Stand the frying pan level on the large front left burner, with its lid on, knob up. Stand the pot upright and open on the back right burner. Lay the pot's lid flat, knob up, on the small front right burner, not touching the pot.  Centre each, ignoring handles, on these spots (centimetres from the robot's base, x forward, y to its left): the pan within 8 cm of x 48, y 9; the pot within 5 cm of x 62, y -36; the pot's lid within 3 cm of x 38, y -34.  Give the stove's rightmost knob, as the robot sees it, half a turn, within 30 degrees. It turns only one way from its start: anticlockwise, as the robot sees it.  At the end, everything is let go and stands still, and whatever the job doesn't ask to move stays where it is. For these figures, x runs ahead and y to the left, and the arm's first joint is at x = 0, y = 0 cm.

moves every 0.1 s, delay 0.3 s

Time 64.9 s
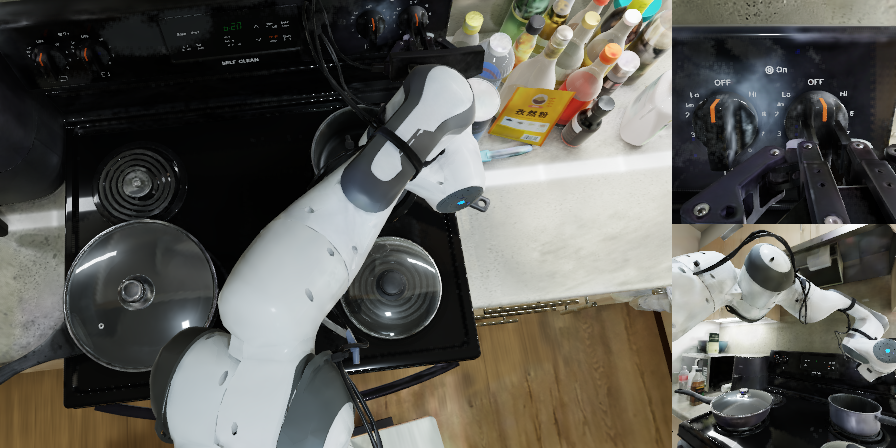C574 R527708397488526596599501513016e474649248

R501499498
R501499498
R501499498
R501499498501496486490
R501499498503493473490
R500499498505487453490
R500499498507484439490
R500499498508481430490
R500499498509480427490
R500499498510479425490
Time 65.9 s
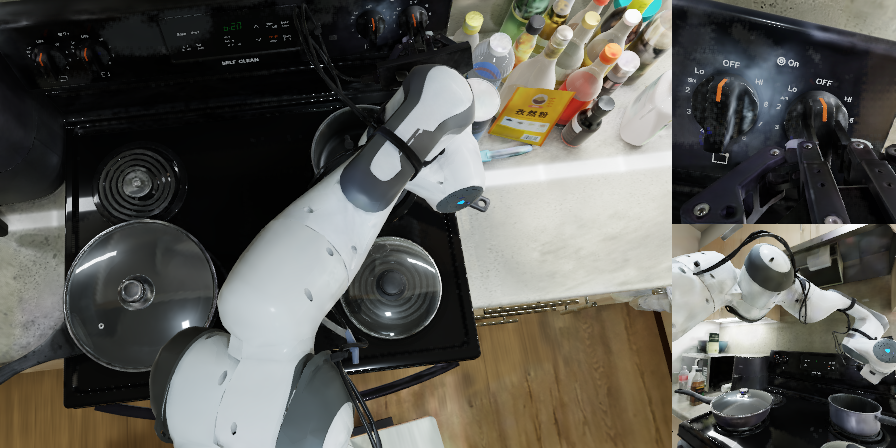C574 R527708397488526596592466521016e473649248

R500499498510479425490
R500499498510479424490
R500499498510479424490
R500500498511479424490
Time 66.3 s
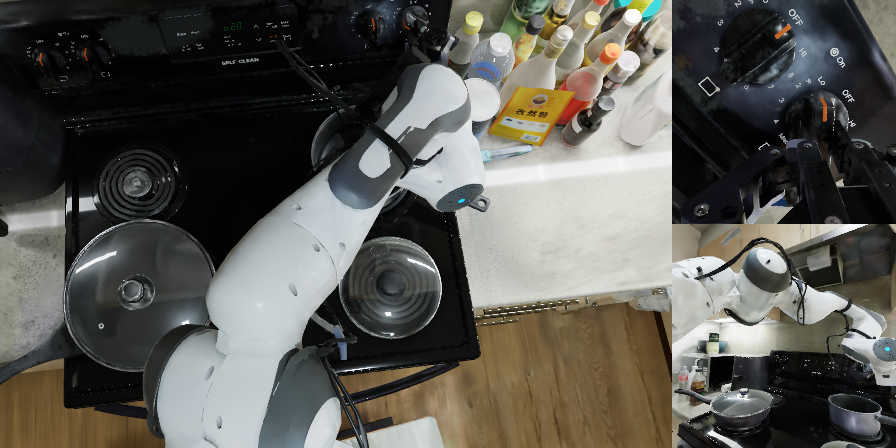C574 R527708397488527595540413530016e470650249

R500500498511479424490
R500500498511479424490
R500500498510479423490
R500500498510479423490
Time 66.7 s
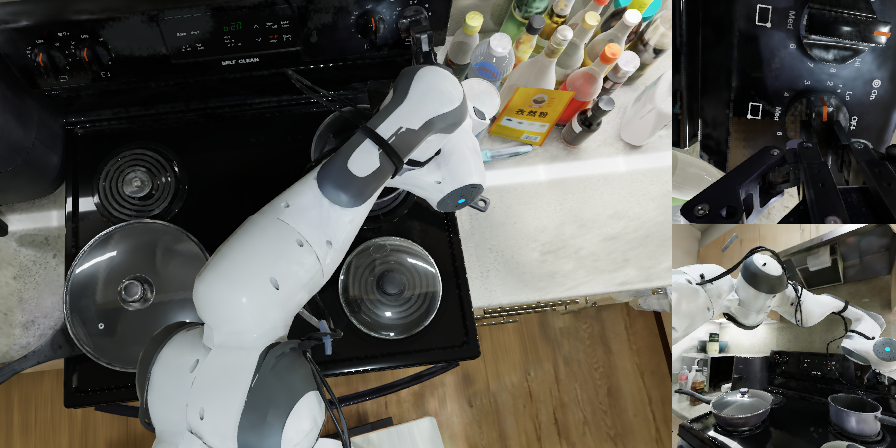C574 R527708397488527595465409522016e467652250

R500500498510479423490
R500500498509482434490
R500500498508485444490
R500500498505490463490
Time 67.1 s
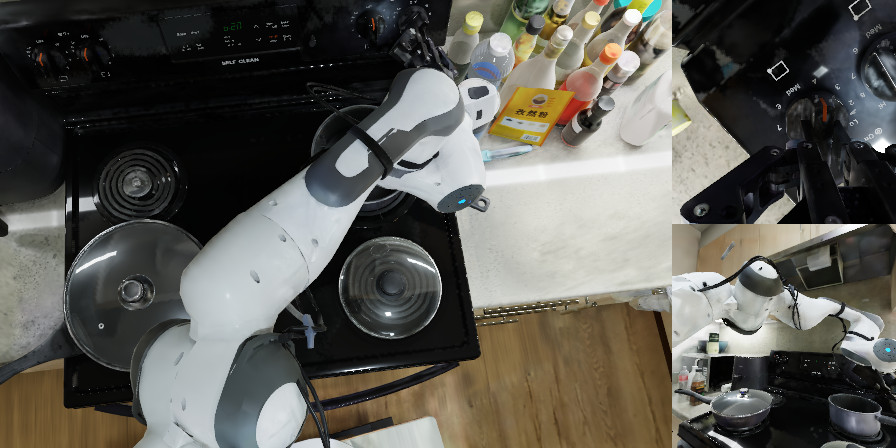C574 R527708397488527595410457501016e463655252

R500500498504494478490
R500500498502496487524
R500500498502498492524
R500500498502498494524
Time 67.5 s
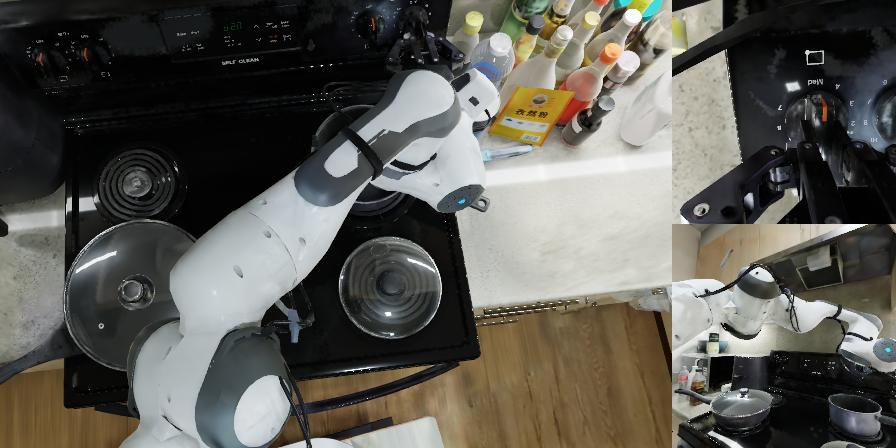C574 R527708397488527596401497488016e460657253

R497499499502498495515
R495497501502498496505
R494497502501499498500
R495497501
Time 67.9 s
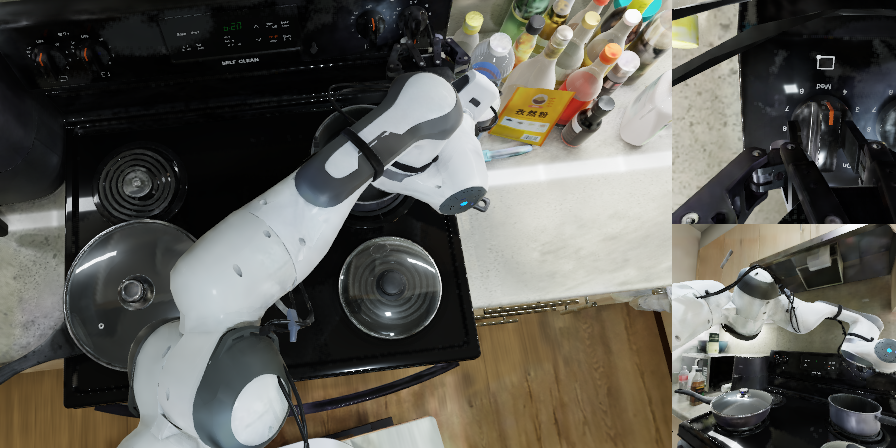C574 R528709397489527596401502488040e460657253

R498499501
hold
R502500500
hold
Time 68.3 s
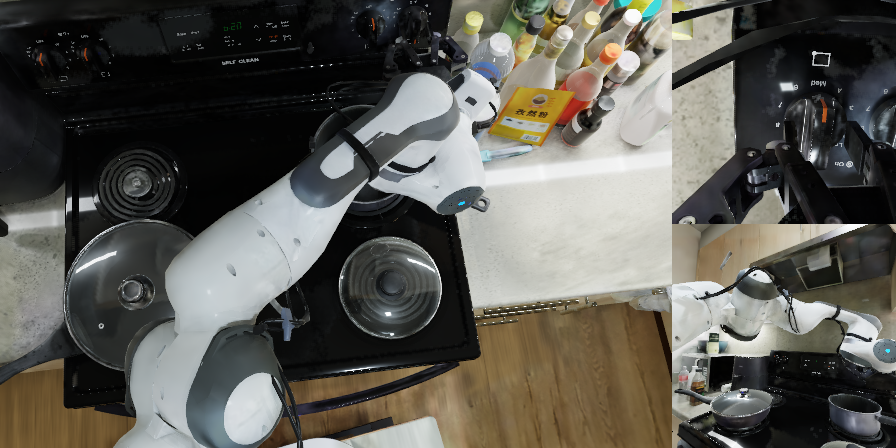C574 R526708397488527596401505486040e459657253

hold
R502497495
R502495489
R503487478501500500508
R502480468501499500508
R500464460501499501540
R498453455500499501539
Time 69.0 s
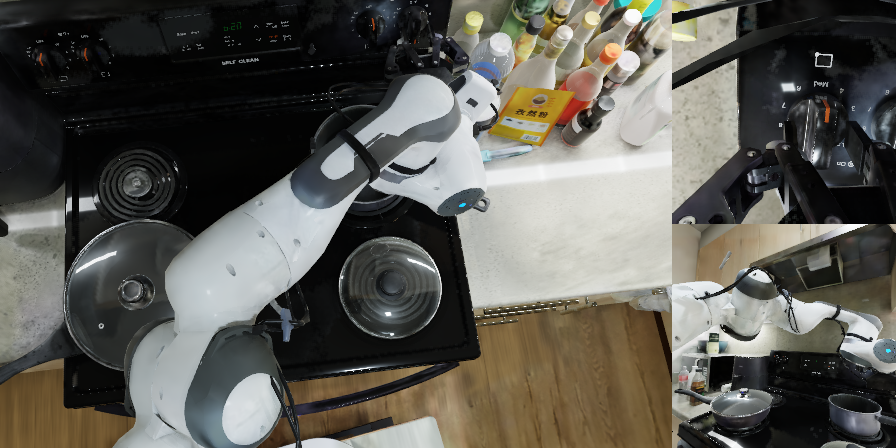C574 R528708395489527596401505487042e458656252

R494461464500499501536
R490474474499498502526
R488490483499498502517
R489500490498498501507
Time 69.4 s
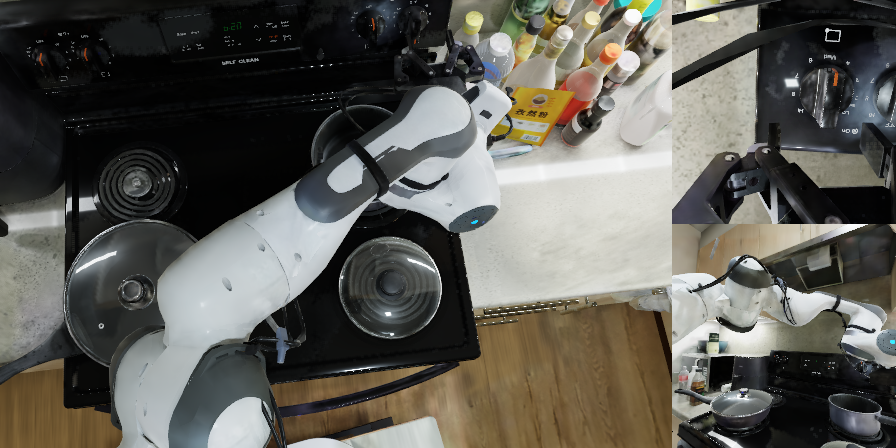C574 R532698387490525596401506488071e457649248

R491502493
R492500495
R494497496
R496495497
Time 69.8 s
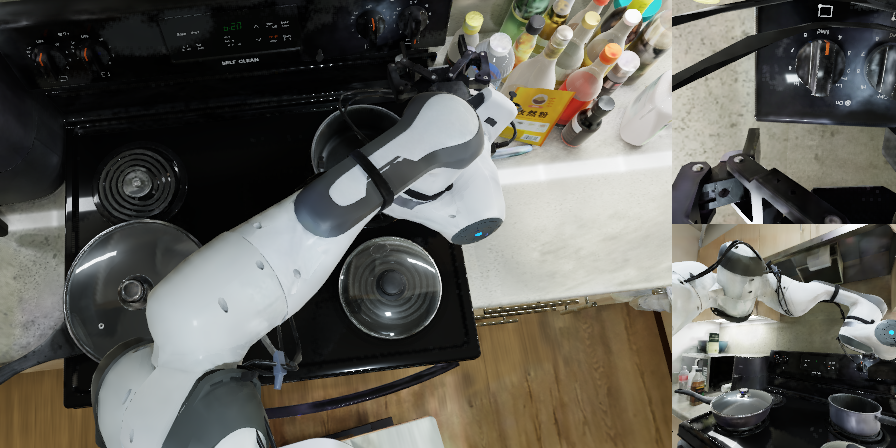C574 R530696384490525596401505488087e456644244

R498495498
R499498499
hold
R502502501
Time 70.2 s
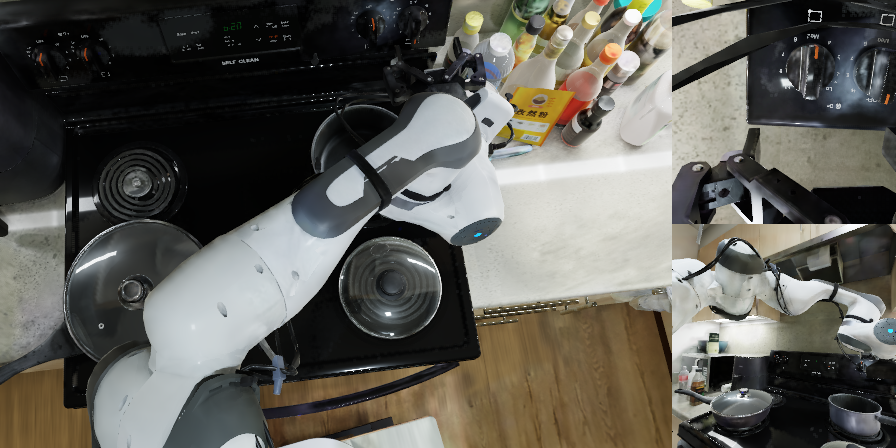C574 R528695383488526596401505486087e456643243

R502502501
R503502502
R503501502
R503501502
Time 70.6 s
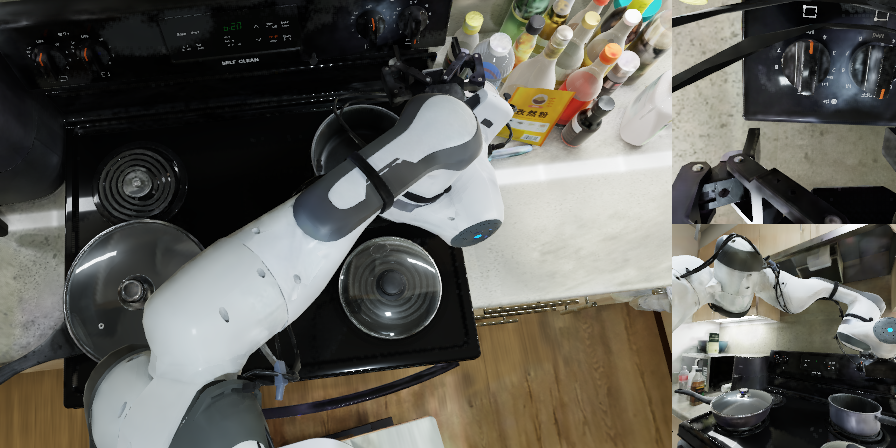C574 R528695382488526596401504486087e457642242

R503501502
R503501502
R502501502
R502501502
R501500502
R501500502
R501500502
R501500502
R501501502
R501501501
hold
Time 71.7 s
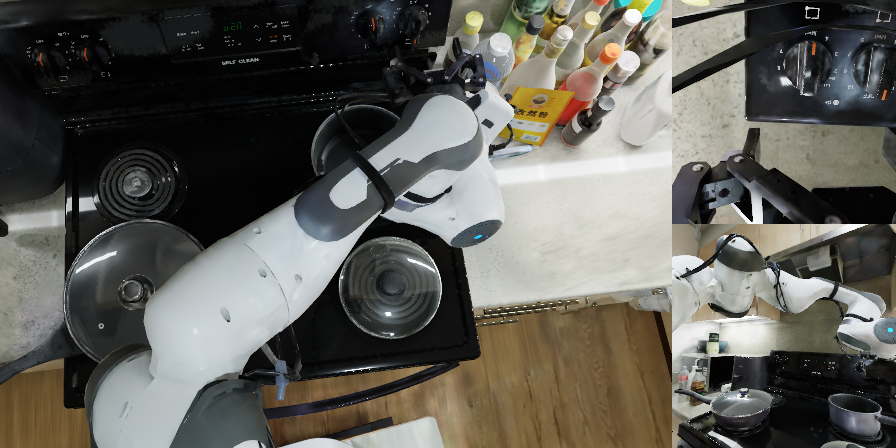C574 R528695382488526596401505487087e457642242

hold
hold
hold
hold
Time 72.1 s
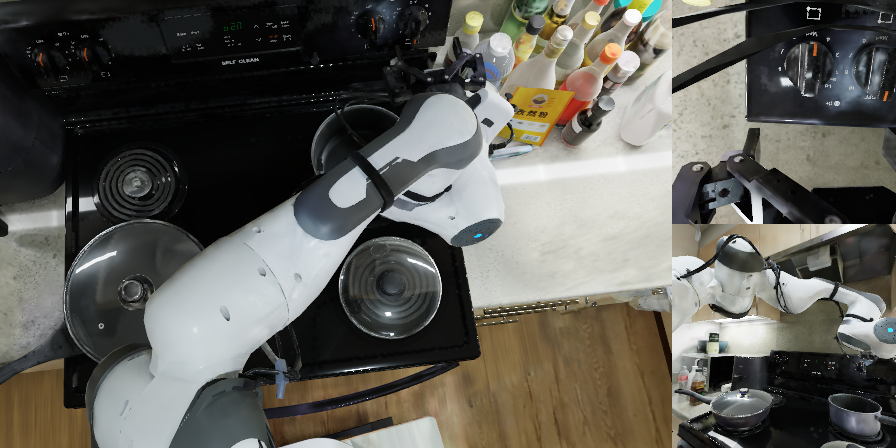C574 R529696382488526596401505487087e457642243

hold
hold
hold
hold
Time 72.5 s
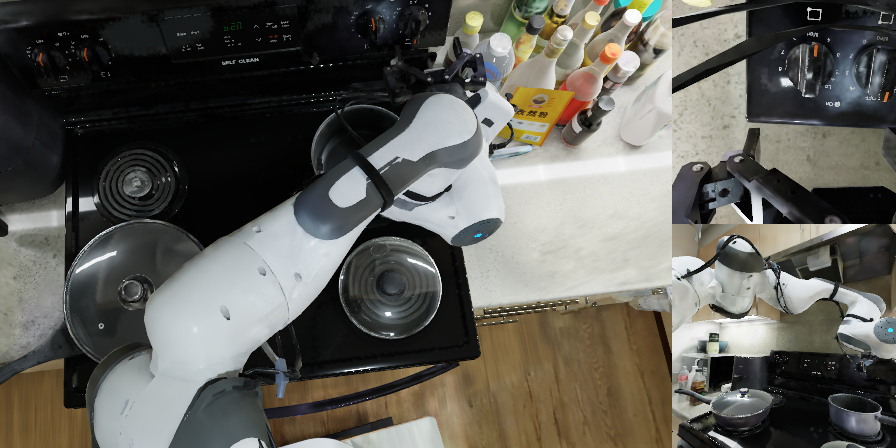C574 R529696382488526596401505487087e457642243

hold
hold
hold
hold
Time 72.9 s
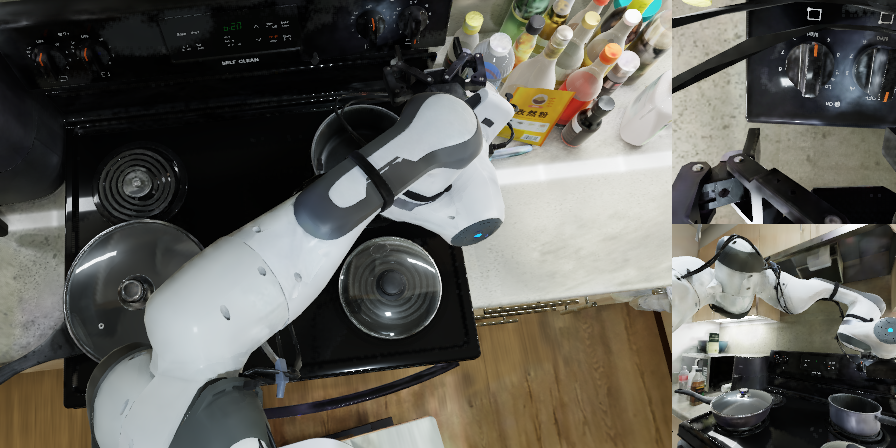C574 R529696382488526596401505487087e457642243

hold
hold
hold
hold
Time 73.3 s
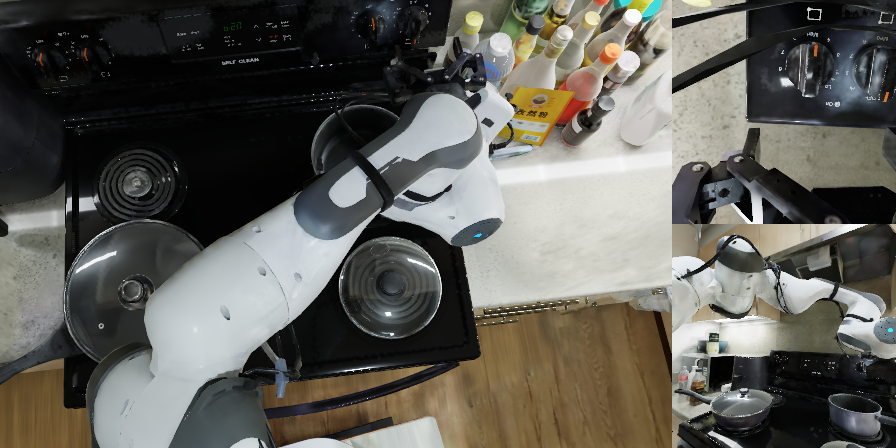C574 R529696382488526596401505487087e457642243

done
